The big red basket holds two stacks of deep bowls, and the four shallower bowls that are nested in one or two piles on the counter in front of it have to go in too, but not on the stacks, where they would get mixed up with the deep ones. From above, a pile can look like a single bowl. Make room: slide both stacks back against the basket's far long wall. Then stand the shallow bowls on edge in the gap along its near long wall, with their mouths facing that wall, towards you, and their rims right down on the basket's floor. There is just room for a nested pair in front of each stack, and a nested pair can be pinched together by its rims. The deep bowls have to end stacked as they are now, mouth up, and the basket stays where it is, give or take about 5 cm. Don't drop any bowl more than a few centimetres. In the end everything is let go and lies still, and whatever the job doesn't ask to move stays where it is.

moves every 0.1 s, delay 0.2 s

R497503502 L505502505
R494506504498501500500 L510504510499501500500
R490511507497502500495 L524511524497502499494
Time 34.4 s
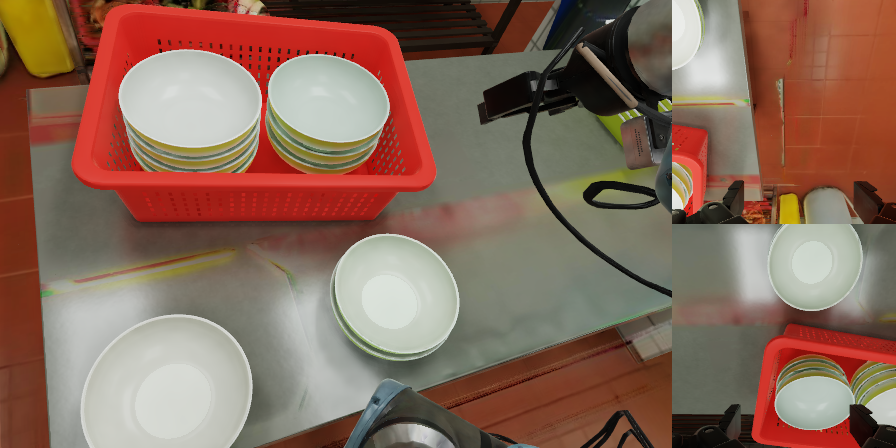C556 R569586349487587548405503470088 L399591292486589544405501468087

R487515509495502499495 L537517536495503499494
R480522513494503499489 L552524550493504499488
R475527516492504499489 L562527560492505498488
R469533519491504498486 L570530567491505498485
R465537522489505498488 L574532570491505498488
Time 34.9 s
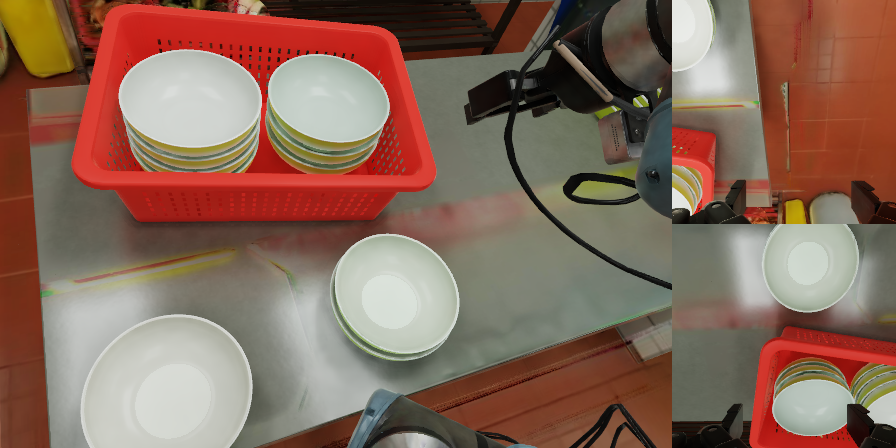C556 R566590351488588545404502471084 L407595300488590541404500470083

R462541524489505498485 L576533572490505498485
R460543525488506498487 L576533573490505498488
R459543526488506498484 L577533573490506498485
R458544527488506498486 L577534573490506498488
R458543527488506498484 L577534573491506498485
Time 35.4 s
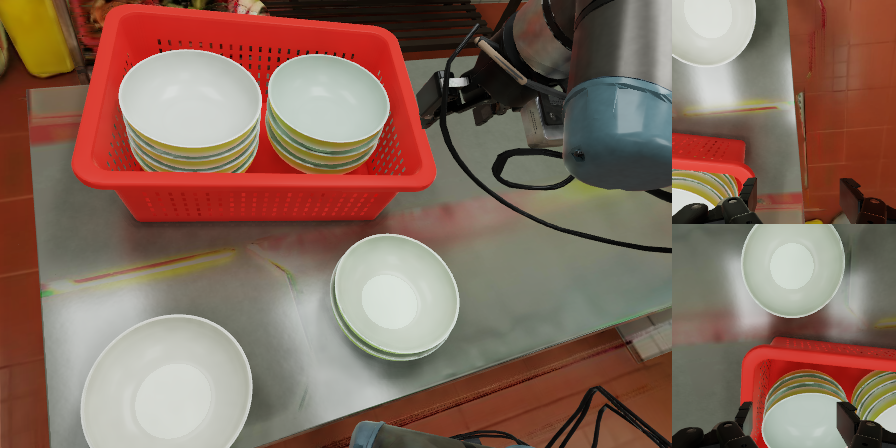C556 R556601358492593535403500476069 L428604321492594532403500475068

R459543526488506498486 L577534573491506498488
R460541525488506498485 L578534573491506498485
R462540524489506498488 L578534573490506498488
R467534521490505498489 L574533570491505498487
R472529518492504498491 L570532566491505498490
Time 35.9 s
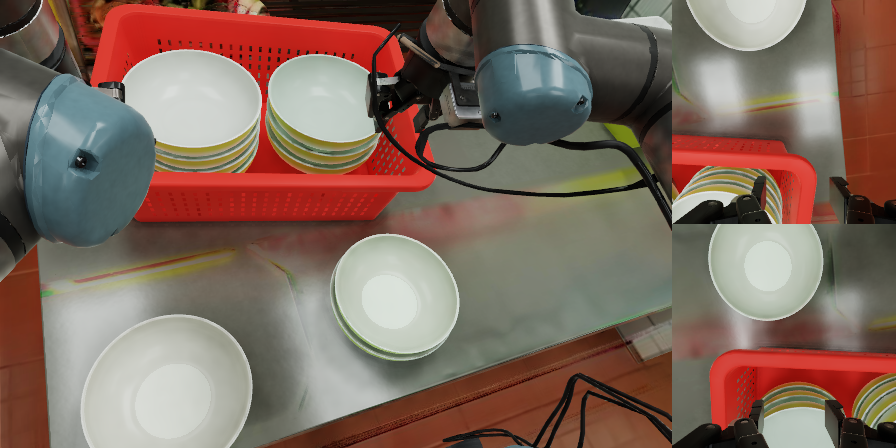C556 R544614365495597523402499482052 L451614343495597523402500482053

R477523515493503499493 L557526553493504499491
R482519512495502499495 L545521542494503499494
R488513508496502499500 L530514527496502500500
R492508505 L518509516
R496504503 L510505509
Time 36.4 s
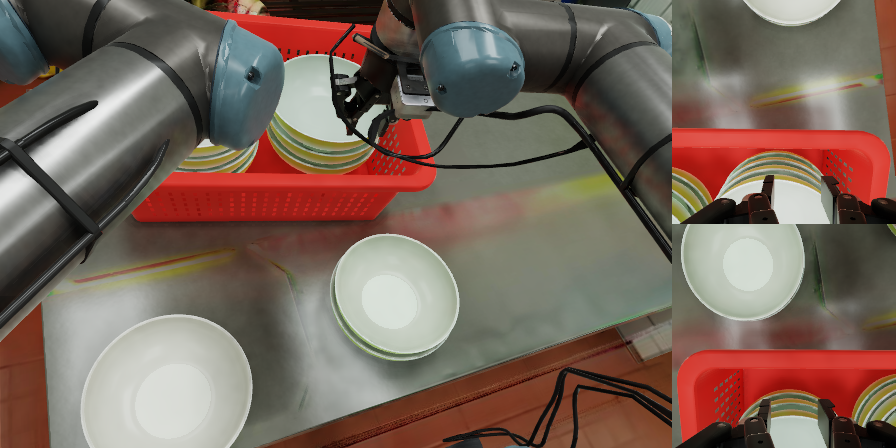C556 R536623370498599515401500486041 L470623361498599515401500486041

R498502502 L505503504
R499500501 L503502502
L502501501
hold
hold
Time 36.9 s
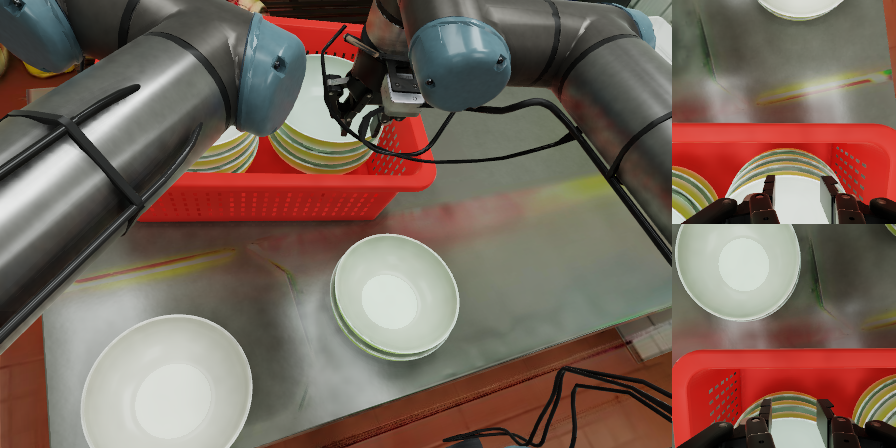C556 R534625371498599513401500487040 L473624364498599514401500487040

R499505504497500500500 L501506502495500499500
R499510508493500499500 L501513503491500498500
R498523517483500498500 L502528506479500497500
R497535525474500497500 L502542508468500496500
R497545531468500496500 L502552509463500495500
R497552534464500496500 L502559509462500495500
R498555528469500496500 L501562507469499496500
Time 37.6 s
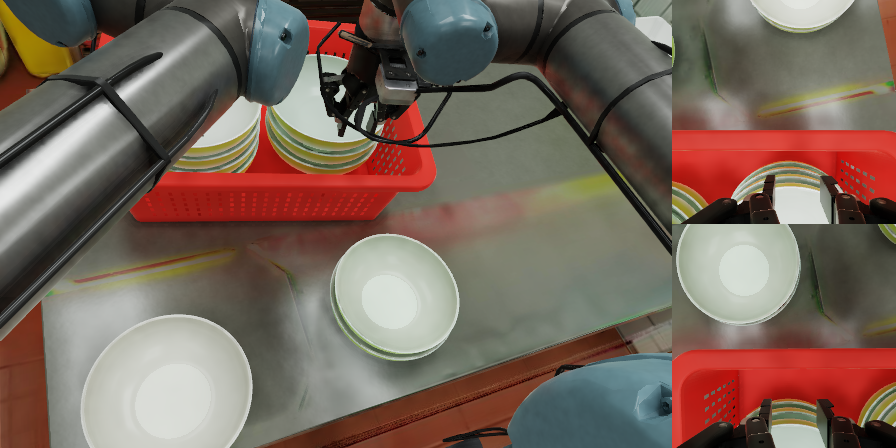C556 R534629375500600501401500487040 L474630365500600499401500487040

R498557522475500497500 L500563505477499497500
R499557514482500498500 L499552511485499498500
R500556509488500499500 L497541518491500498500
R499548511492500499500 L496527528495500499500
R499540515495500499500 L495516535
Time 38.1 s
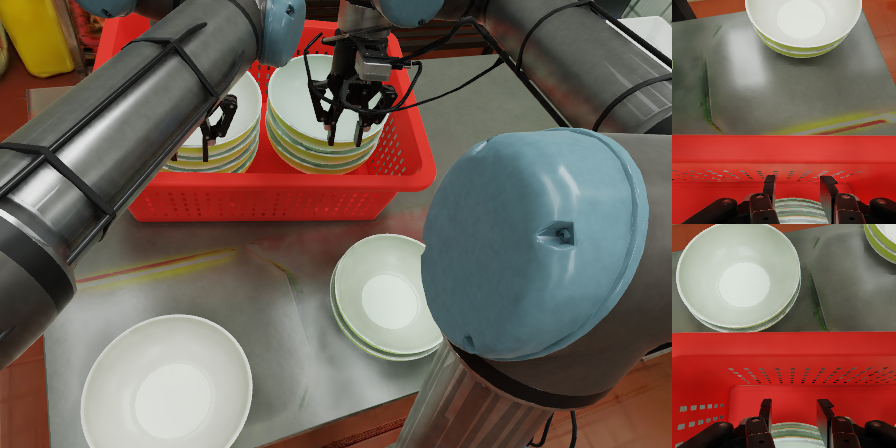C556 R533645383504596472401500487040 L474647368504595469401500487040

R498529518498500500500 L494509540
R498520521501500500500 L493505543
R499517514508500501500 L494505536503500500500
R500516506515500502500 L495506528506500501500
R501521495522500503500 L498514506517500502500
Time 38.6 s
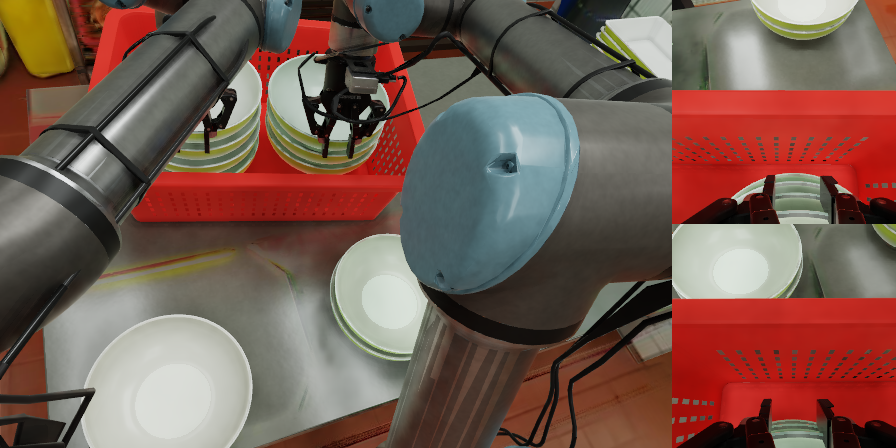C556 R532657387504595468401500487040 L473652379504594467401500487040

R502525486527500504500 L500520487528500504500
R502533484527500504500 L502532479530500504500
R502540485525500503500 L502539476529500504500
R501542492521500503500 L501550481523500503500
R501542499517500502500 L500557487518500502500
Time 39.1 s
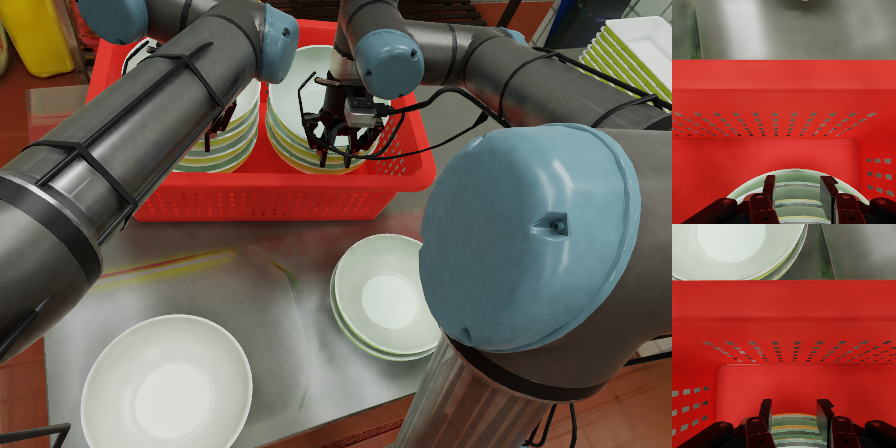C556 R533664386501599488401500487040 L473657380502599485401500487040

R499533510515500502500 L499552498515500502500
R498524519514500502500 L498544509514500502500
R497516528513500502500 L496529521514500502500
R496509534512500502500 L495518531514500502500
R495505537511500501500 L494511538513500502500
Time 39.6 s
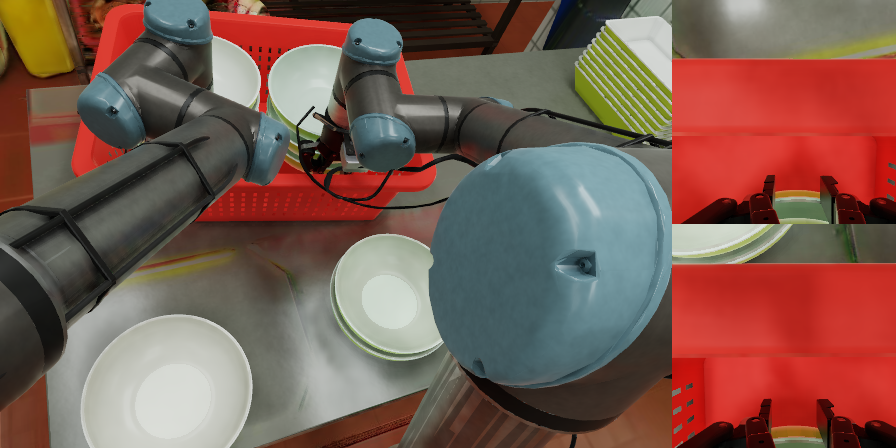C556 R532674387499600507401500487040 L473672378499600505401500487040

R495502539509500501500 L494506543512500501500
R495500538508500501500 L494503543509500501500
R496500536506500501500 L494501542507500501500
R496500530504500500500 L494500536505500501500
R497500525 L495500530503500501500
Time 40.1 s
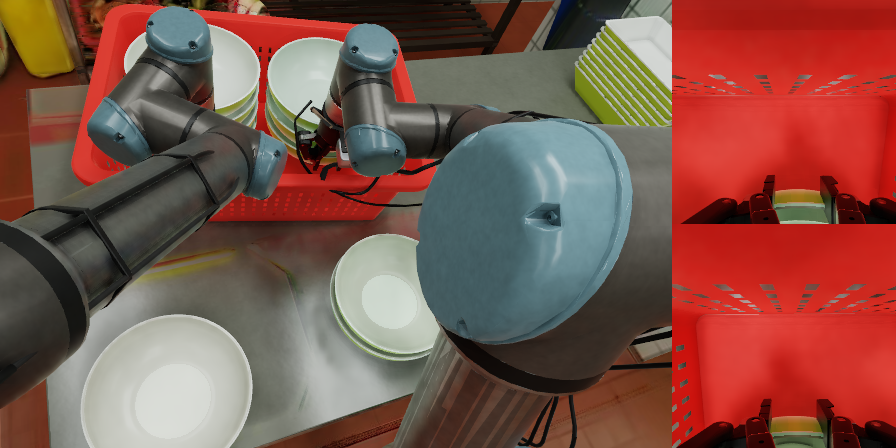C556 R531676397498598518401500487040 L472676388498599517401500487040

R498500517 L496500521
R499500511 L497500513
R499500506 L498501507
R500500503 L498501504
L498501502
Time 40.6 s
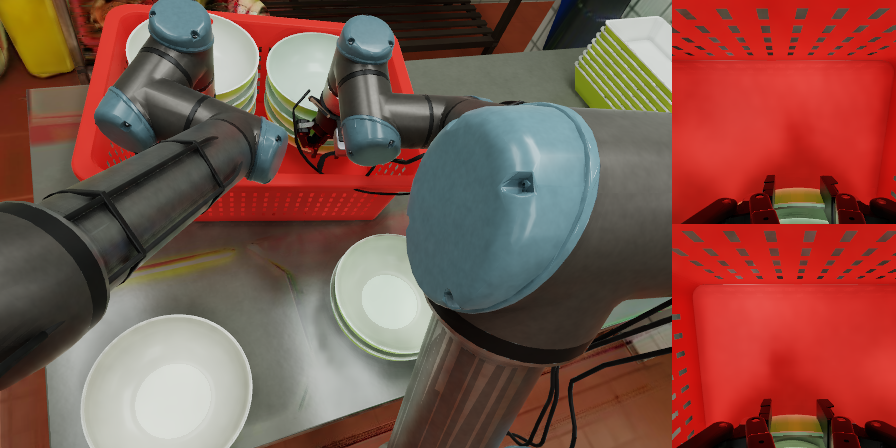C556 R530676404498598520401500487040 L471676396497598520401500488040

L499500501
L499500501
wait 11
R501497493499500500500 L501497493499500499500
R502494486497500500500 L501494486497500499500
R503480473494500500500 L503480473494500499500
R504467462491500499500 L504466462491500498500
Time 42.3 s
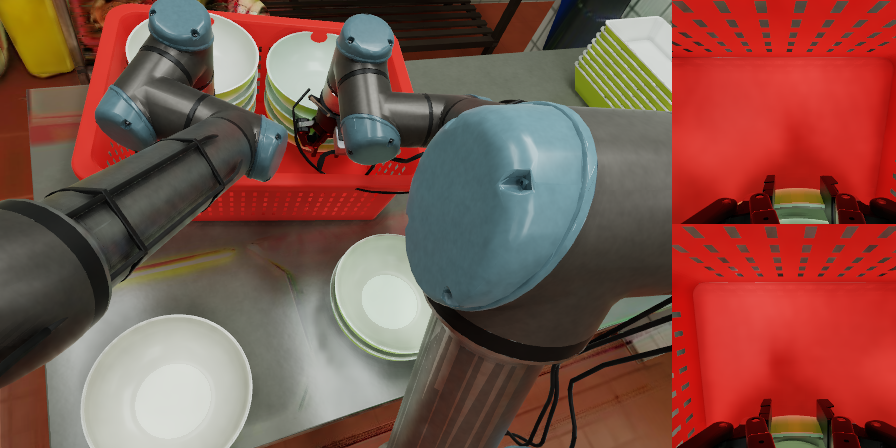C556 R530676404498598520401500487040 L470676397497598520401500487040

R504443461489500499500 L505442460489500498500
R504424463488500499500 L506423462488500498500
R504407468488500499500 L506407466488500498500
R503397471489500499500 L506397470489500498500
R505403464490504496500 L504403464489505497500
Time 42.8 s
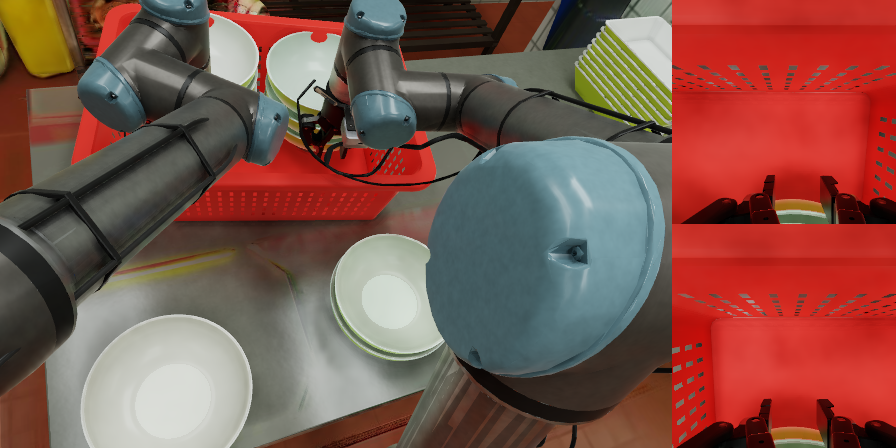C556 R531664395498599511401500487040 L471664388498599511401500487040

R506412456490507493500 L502411456490509496500
R508438436492516486511 L498435437490519492507
R510461420493523480511 L494457421491528488507
R512481405494529475520 L491477406491536485512
R514494396495533471520 L489491396491541483512
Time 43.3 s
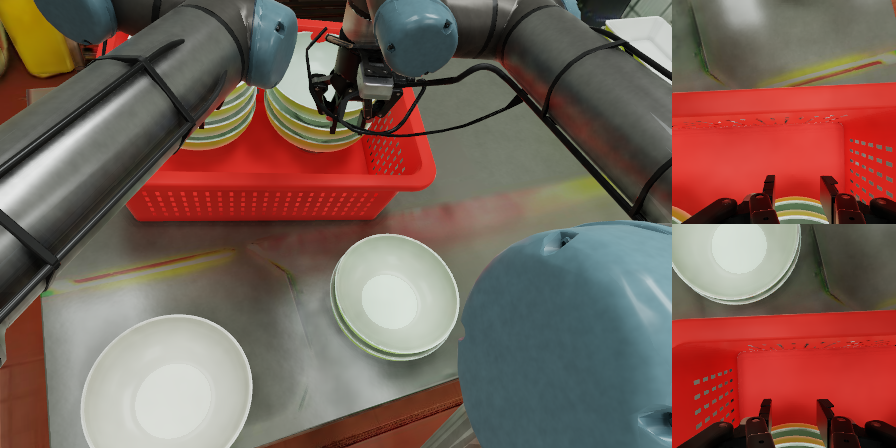C556 R533636381506600499400506495040 L471635374504600499400504497040

R514508397496532471520 L488499390491544481514
R514517401496531471515 L488503387492545480510
R511538421497525477512 L488504385492545480514
R509556439498519482508 L487505385492546480511
R506572461499512488500 L488511392492543481512
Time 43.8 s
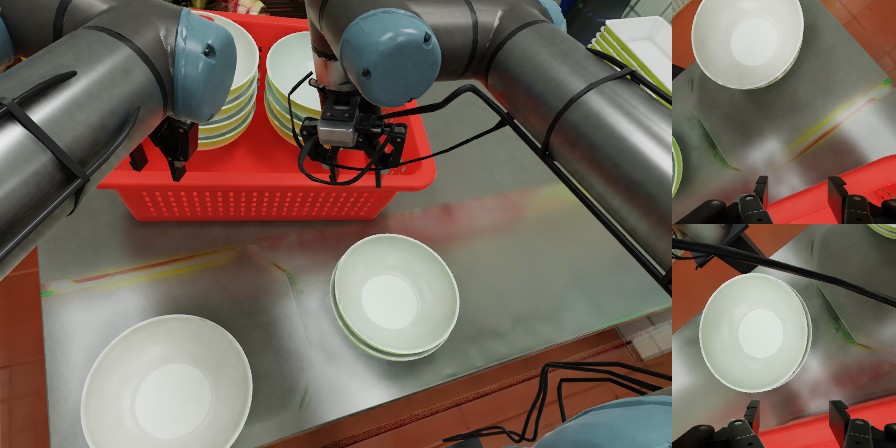C556 R537636353530595489408532523062 L468633346517598487408521534053

R504583477500507493500 L488518398492540482510
R502575488500503496500 L491538419494532486508
R501563493 L493555438495524489505
R500542496 L496571460497515493500
R500526498 L498581476498509496500
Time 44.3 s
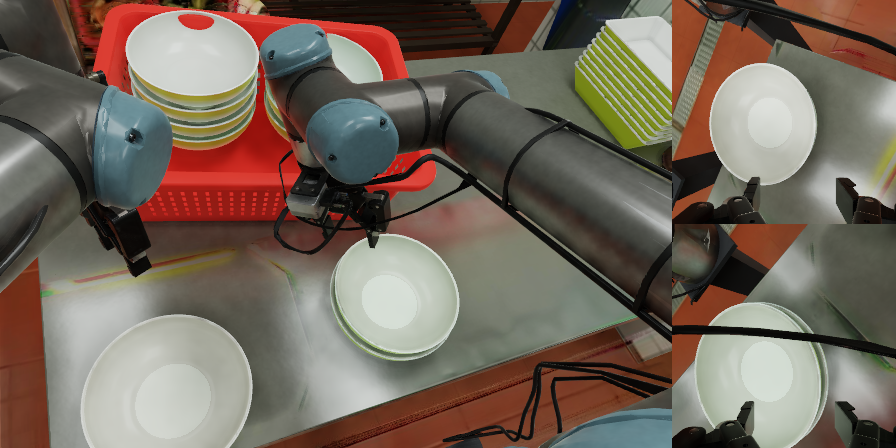C556 R538656342540590483417543535068 L465638315525592470436539566065

R500514498 L499572486499505498500
R500507499 L500561492
R500504499 L500541495
R500502499 L500525496
L501514497
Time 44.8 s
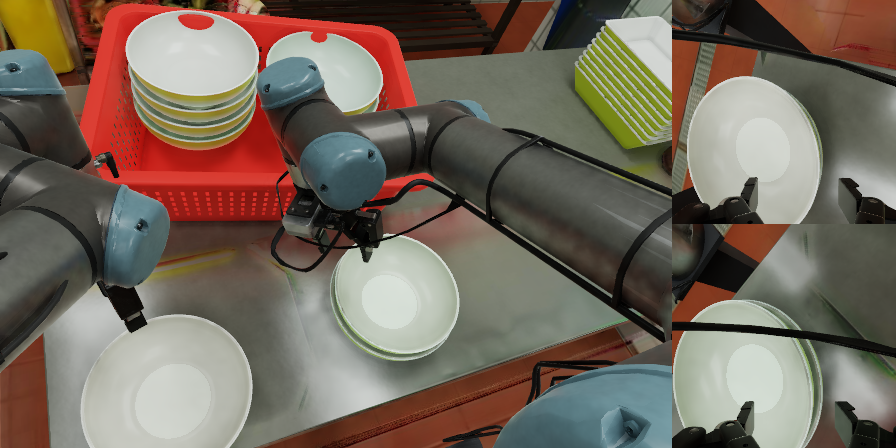C556 R539664341540590483417543535068 L464659308526590466445543572068

L501507498
L501503498
L501502498
L501501498
L501501498
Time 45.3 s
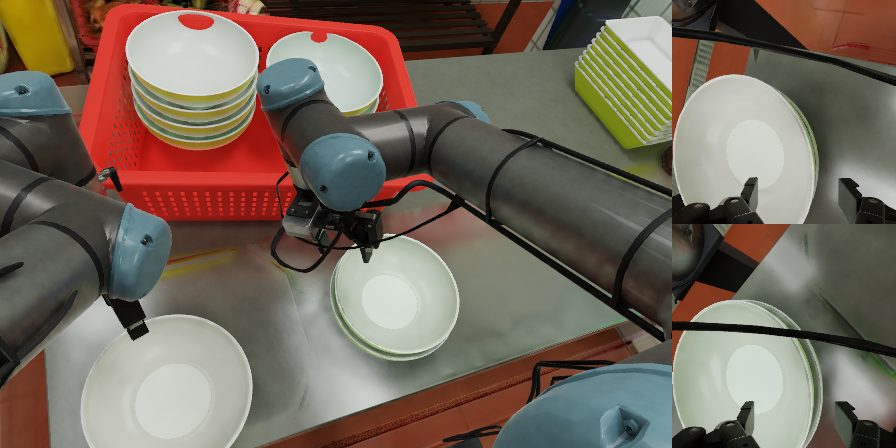C556 R539664341540590483417544535068 L464664308526590465446543572068

L501501498
L501501498
L501501498
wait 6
R502507500 L501506499
R503514499 L502514498
R505525498 L503525496
R508534497 L505534493
R509540496 L505541492
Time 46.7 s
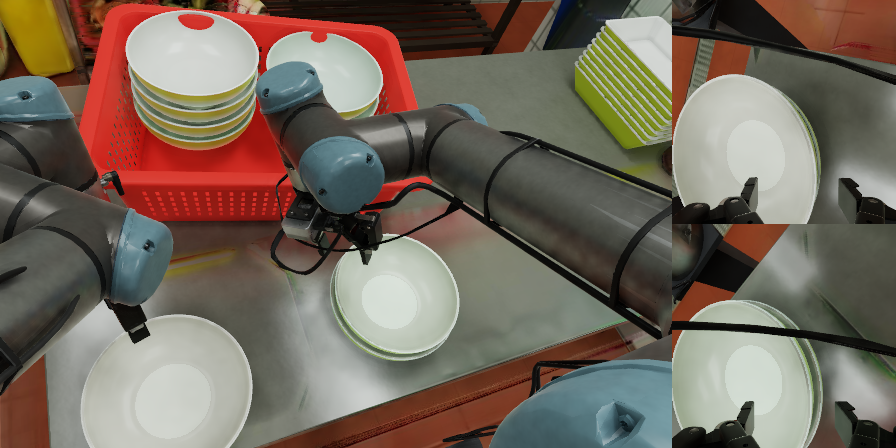C556 R539666341540590483417544535068 L464665307526590465446543572068

R510544496 L506545491
R510542496500500500460 L506542491500499500460
R509538497500500500460 L505539492500499500460
R507527498500500500460 L504528494500500500460
R504518499 L502518496
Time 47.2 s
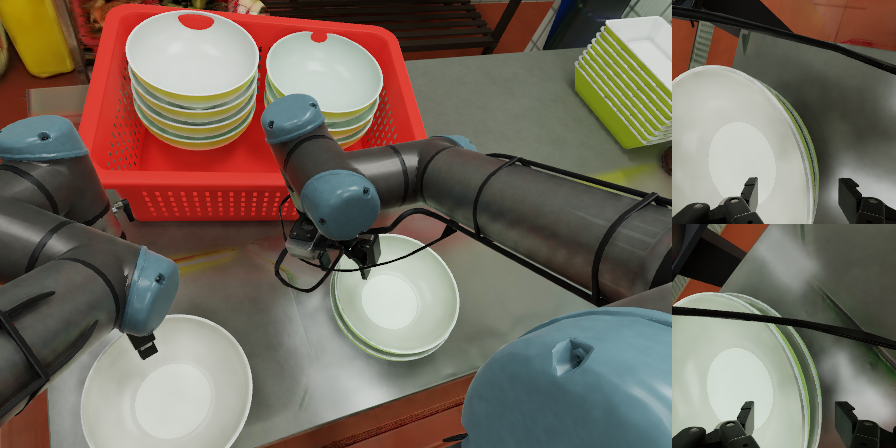C556 R541677339540590483417544535068 L466677305526590465446543572068

R503510499500500500460 L501510498500500500460
R501505500500500500460 L501505499500500500460
R501502500500500500470 L500502499500500500470
R501500500500500500471 L500500499500500500472
R501498500500500500477 L500498499500500500475
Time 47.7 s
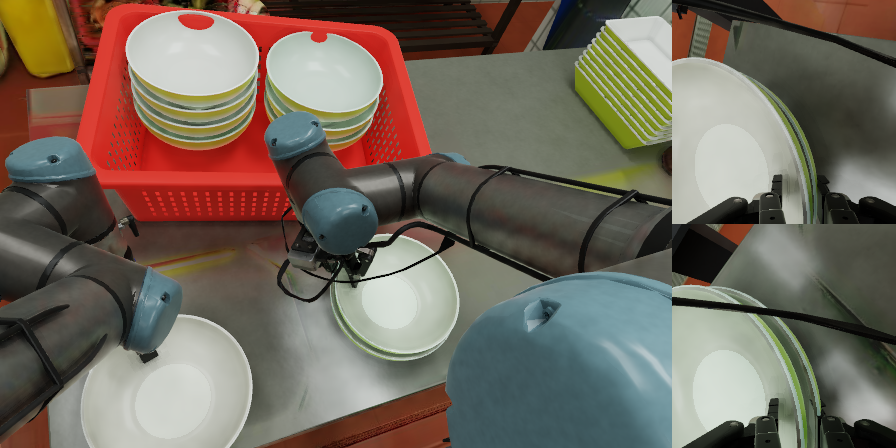C556 R542683339540590483417544535025 L466682304526590466446543572026

R500496500500500500483 L500496500500500500484
R500491500500500500483 L500491500500500500484
R500486500500500500484 L500487500500500500484
R500475501 L500475501
R500465502 L500465501
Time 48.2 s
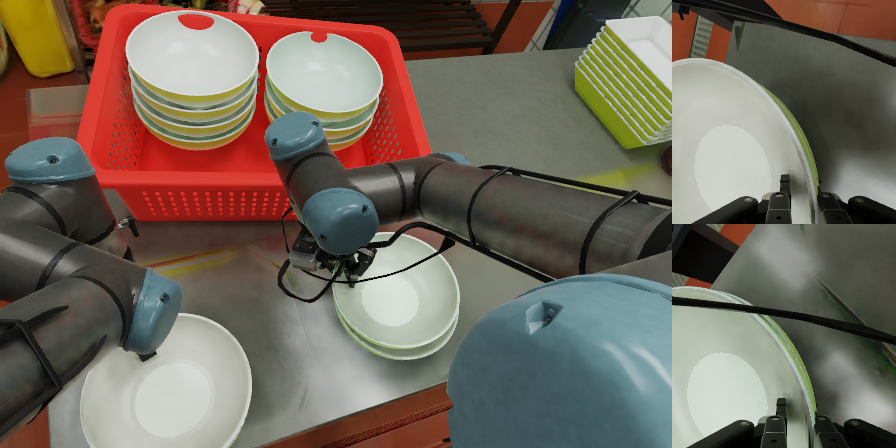C556 R543682339541590483417544534016 L466682303526590465446544572016

R500464502 L500464501
R500466501 L500466501500500500486
R500476501 L500476501500500500486
R500484501 L500484501500500500486
R500491501 L500491501
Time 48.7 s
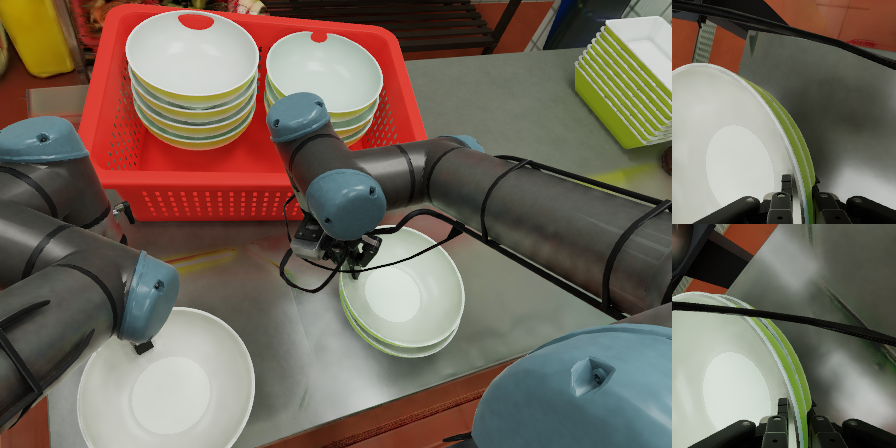C556 R543674339541590483417544534014 L466673303526590465446544572014

R500495501 L500495501
R500497501 L500497501
R500497502 L500497501
R500498502 L500498501
R500498501
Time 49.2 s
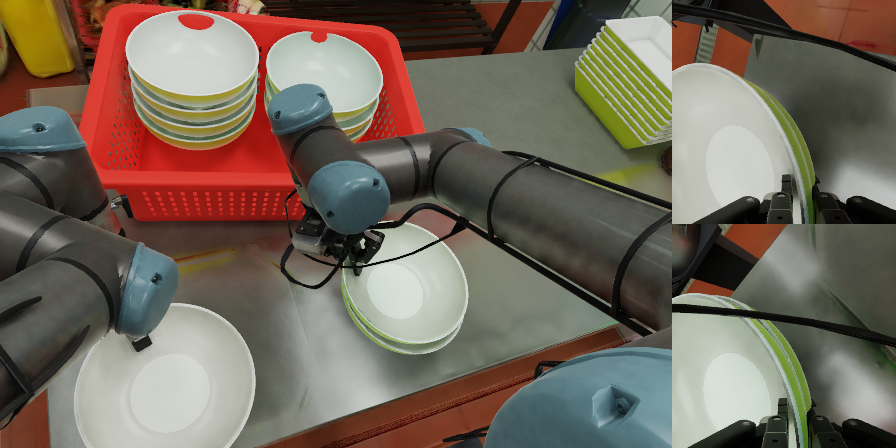C556 R543671339541590483417544534014 L466671303526590465446544572014

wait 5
R499493501502502502490 L500493504502501501490
R499485502504504504490 L501485507505502502490
R497465504510509508490 L502464516512504505490
R495448505515513512490 L504446524518507507490
R494429506521518516490 L505426532524509510490
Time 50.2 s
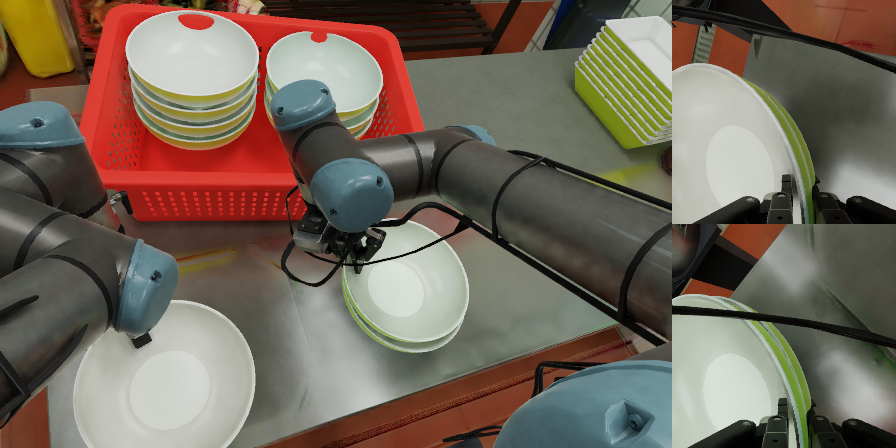C556 R542669339539591484417542536014 L466669304525591467446542573014

R493415507525521520490 L506412538529511512490
R492405508528523522490 L507402542532512513490
R492399509529524524490 L507396544534512514490
R491398512530525524490 L508395547534512514490
R491399516531525525490 L508396549535513514490
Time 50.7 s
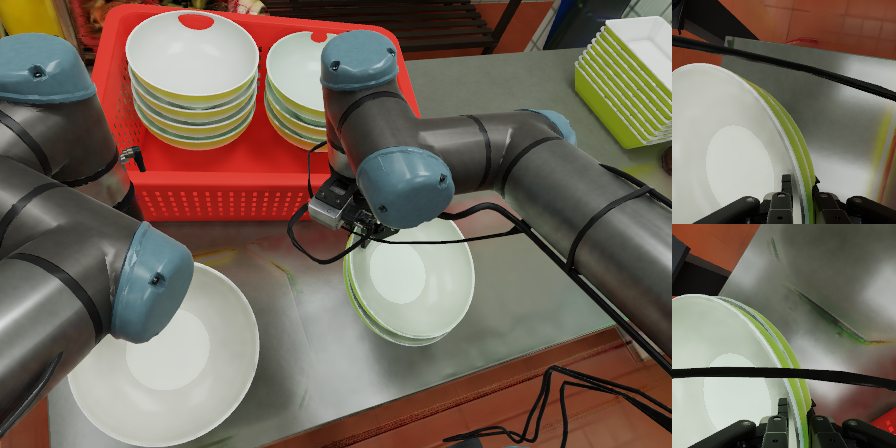C556 R541648341521598499420518558014 L468647314513598489450517585014

R490405525531526525490 L507403556535513514490
R490411534532526525490 L507410563535513514490
R490421548532526525490 L506422575535513514490
R489429560532526526490 L506431584535513514490
R488439574532527526490 L505443595535513515490
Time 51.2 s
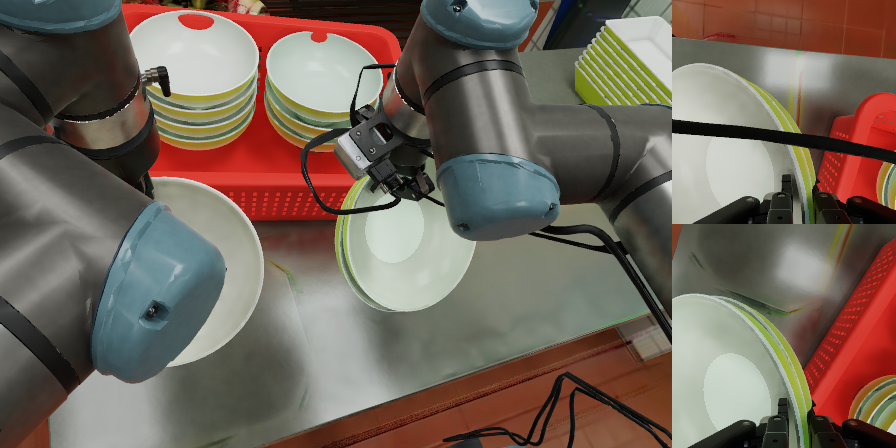C556 R538619347500596528439478576014 L470618330499597524463478590014

R488447584533527526490 L505452602535513515490
R488457590532526526490 L504458607535513515490
R488465592531526525490 L504461610536513515490
R489480583527522522490 L502477599532511513490
R491493573524519519490 L501491587528509511490
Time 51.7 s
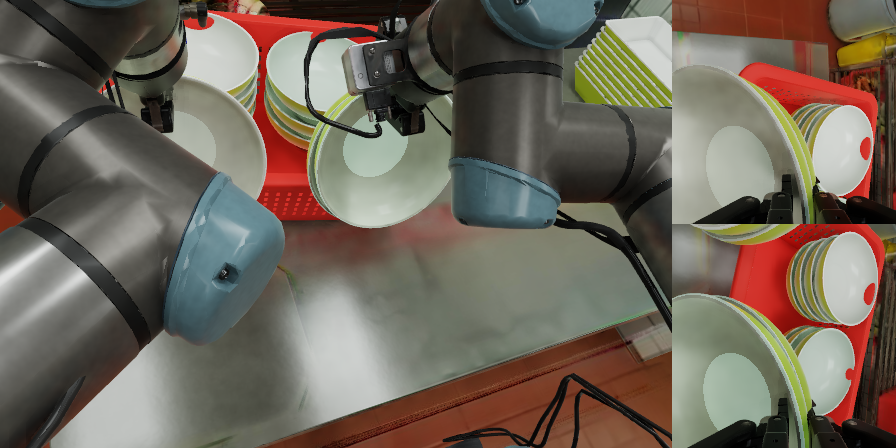C556 R535601370489579560472439575014 L471601359492581558481442579014

R493507551517513514490 L500507561519506508490
R495518533511508509490 L500519539512504505490
R497518517506504505490 L499520521506502503490
R498514508503502503490 L499516511503501502490
R498509504 L499510505
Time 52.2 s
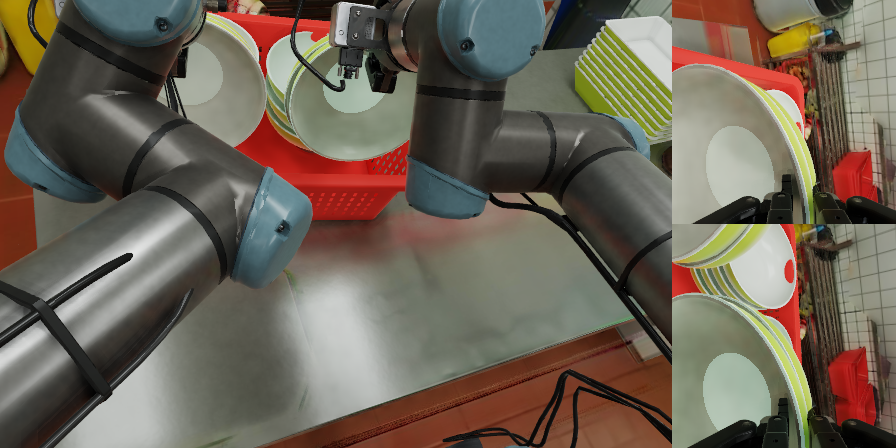C556 R532599390489561578498421562013 L472598382491563577495422562013

R499505502 L499506503
R499503501 L499504501
R499502500 L500503501
R499502500 L500503500
L500502500
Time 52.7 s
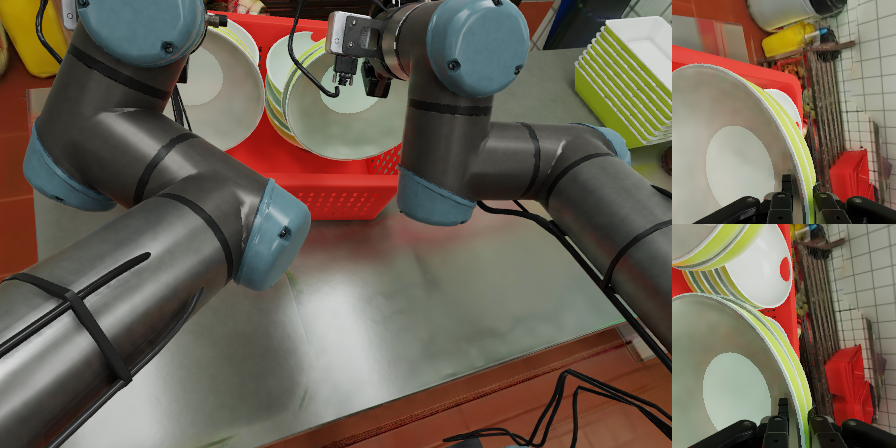C556 R532601391489560579500420560013 L472601384490561579496421561013

L500502500
L500502500
hold
hold
hold
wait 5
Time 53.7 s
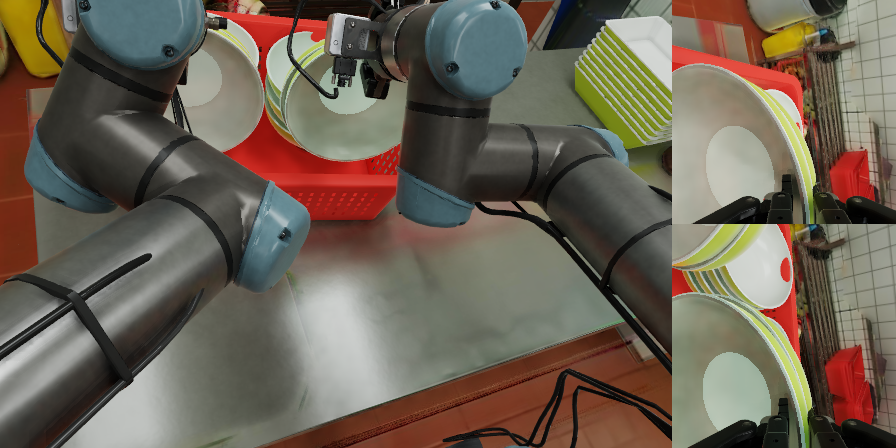C556 R532602391489560579500420560013 L472601384490561579496421561013

hold
R500507500 L500507501
R500514501 L500515501
R500531501500501499490 L500533502
R500547502501501498490 L500549503
R500560502 L500562503
R500568503 L500570503501501500490
R500569503501501498490 L499571504
R500569503 L499570504
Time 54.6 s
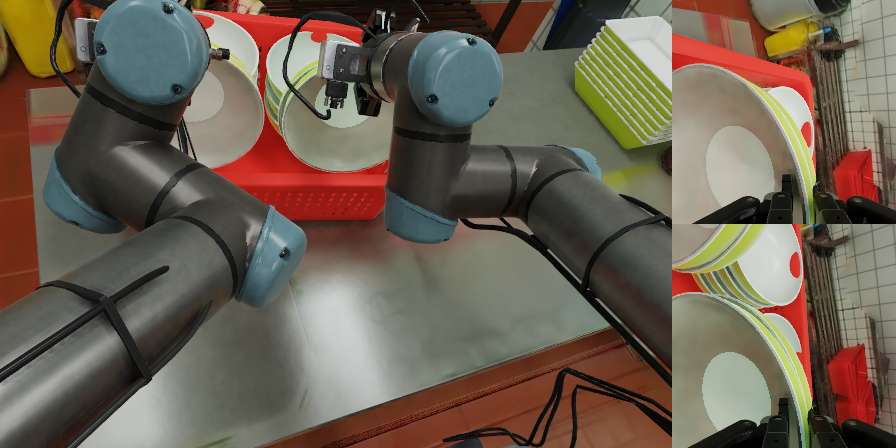C556 R532612392490559580500420560013 L472612385490561579496421561013

R500564504 L498565504499501500490
R500559504 L498560505
R500552505499500499490 L498553505
R500546505 L498547506498500500490
R500538505497500499490 L498539506497500500490
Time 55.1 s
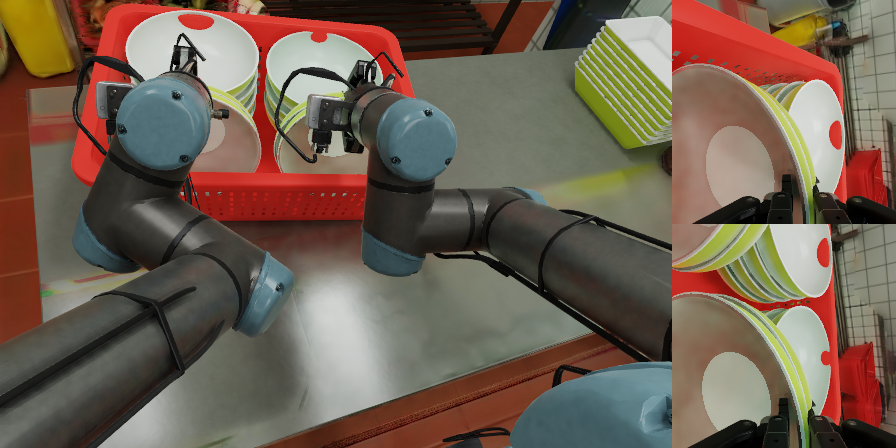C556 R531632393491559580499419559013 L472632386491561579497421561013

R500532505497500499490 L498533506497500500490
R500525505497500499490 L498526506497500499490
R500521506497500499490 L498522506497500499490
R500515504 L498514505
R500509504 L499508504
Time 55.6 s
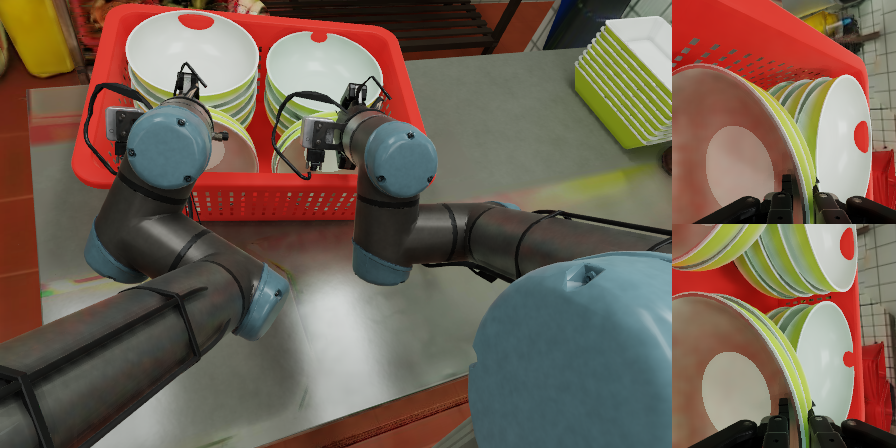C556 R531643394491561579498421561013 L472644388491563577497422563013

R500504503 L499504503
R500501502 L499501502
hold
hold
hold
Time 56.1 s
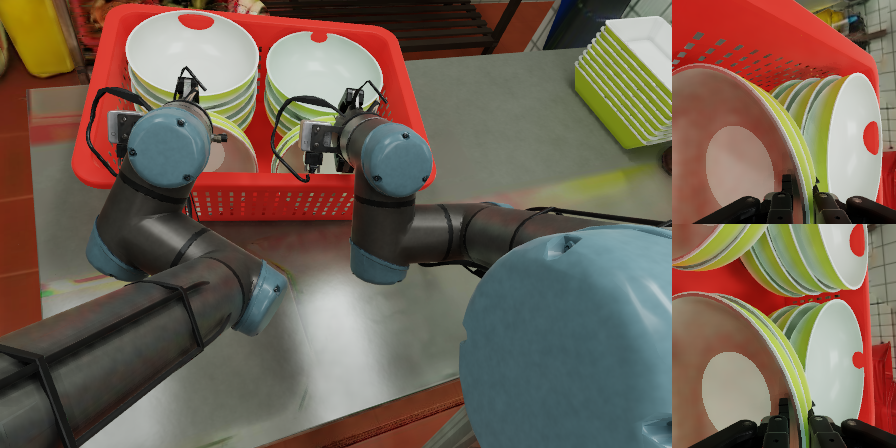C556 R531646395492563578498422563013 L472647389492564576497423564013

hold
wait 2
R500500499500500500530 L500499499500500500530
R500500499500500500530 L501499499500500500530
R500500499500500500530 L501499499500500500530
R500500499500500500530 L501499499500500500530
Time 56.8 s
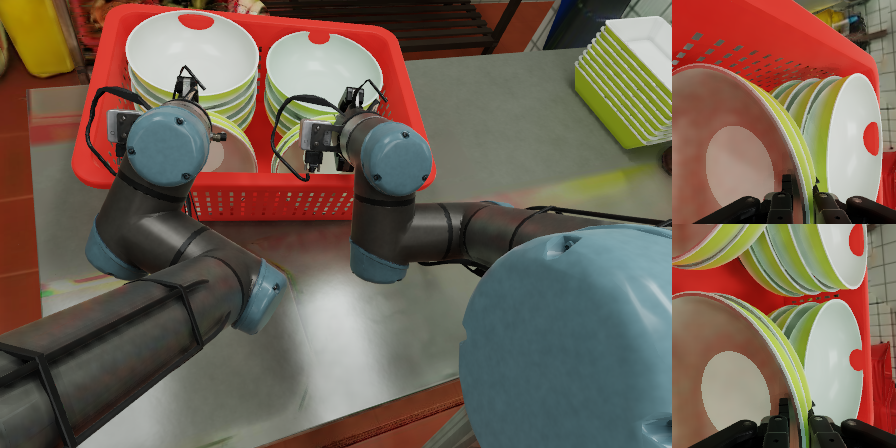C556 R531646396492562578498422562013 L472647389492564576496424564013

R500500498500500500525 L501499499500500500527
R500500498500500500511 L501499499500500500512
R501495493 L501495493
R501491487 L501491488
R502483478 L502483479
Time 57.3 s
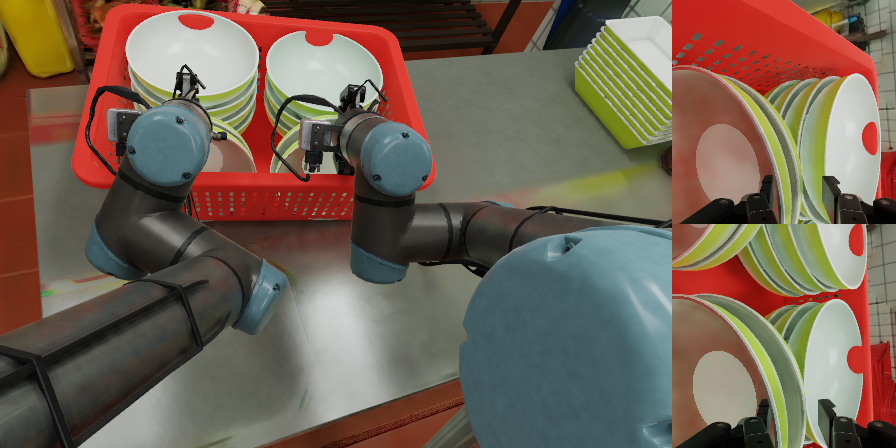C556 R531646395492562578498422562043 L472646389492564576496423564043

R503477470 L503477472
R504463459499500500510 L504463460500500500510
R506452450499500500510 L505451451500500500510
R506439444499500500536 L506438446500500500535
R506431442499500500536 L506429444499500500535
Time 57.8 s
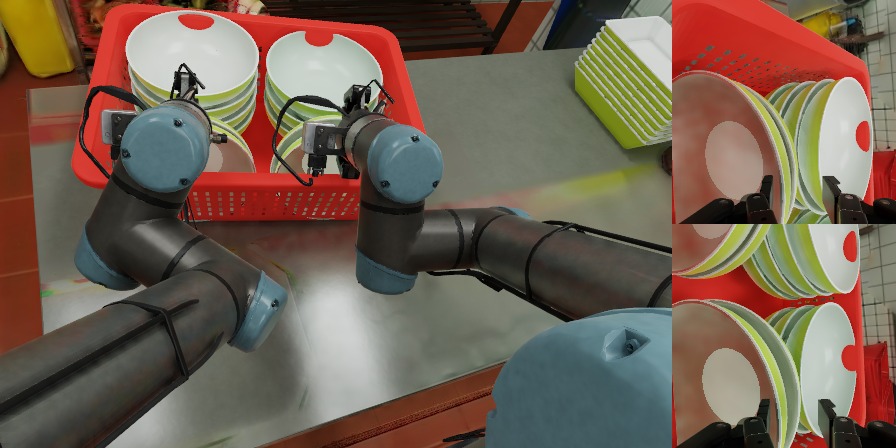C556 R532639389492562578498422562043 L473640382492564576496423564044

R505438450500500500539 L505437452499500501539
R504448459500500500535 L503447461499500501534
R503465472500500500525 L502465474500500501526
R502478483500500500511 L501480484500500500511
R501489491 L500490492500500500505
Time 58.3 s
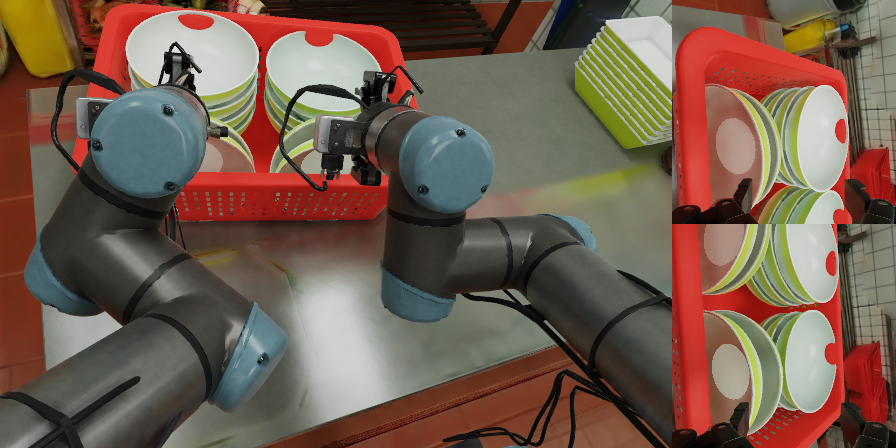C556 R534621373492562578497422562080 L474621367491564576496424564079

R501495496 L500497496
R500498498
hold
hold
hold
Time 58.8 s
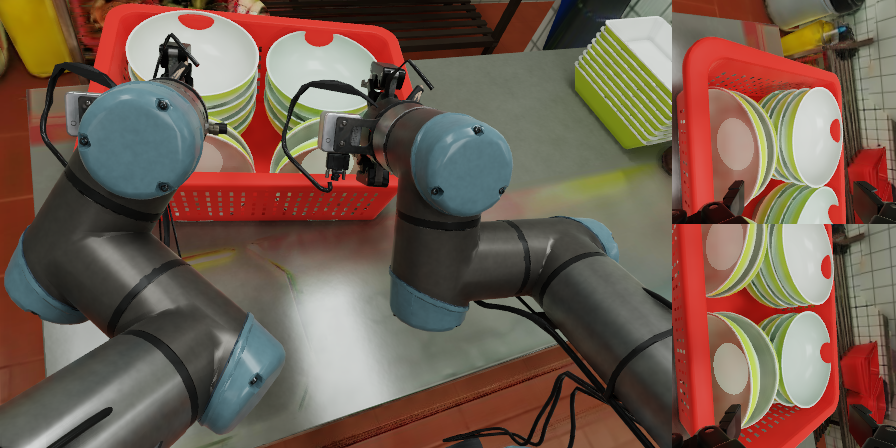C556 R534617370492562578497422562087 L474617364491564576496423564087

hold
hold
hold
hold
hold
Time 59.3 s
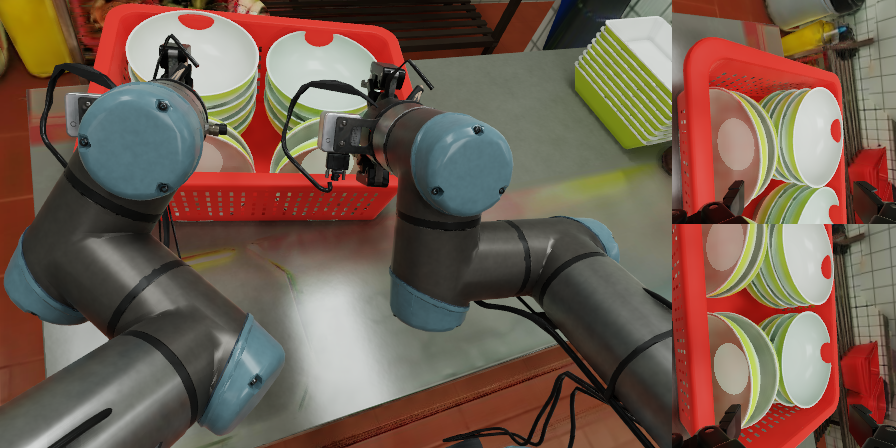C556 R534617370492562578497422562087 L474617364491564576496423564087

hold
hold
hold
hold
hold
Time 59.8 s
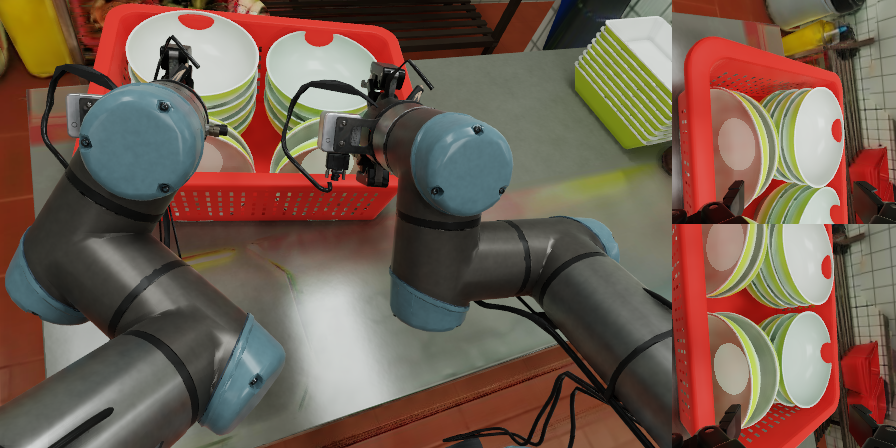C556 R534617370492563578497422563087 L475617364491564576497424564087

done
